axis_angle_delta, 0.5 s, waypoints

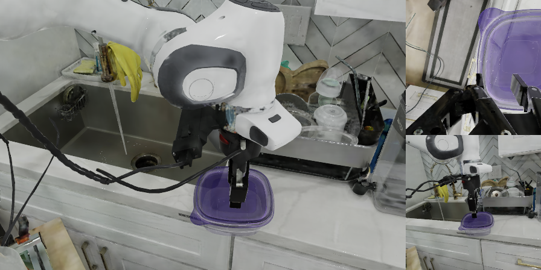R 414 -150 126, -1 0 -100, 67 74 -1, 40. Camera 119 -439 569, 48 64 -60, 80 -60 0

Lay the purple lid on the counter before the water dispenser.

position: -0.9 -1.0 -5.7; rotation: -0.07 -0.57 -0.82 0.8; gripper: 4.0
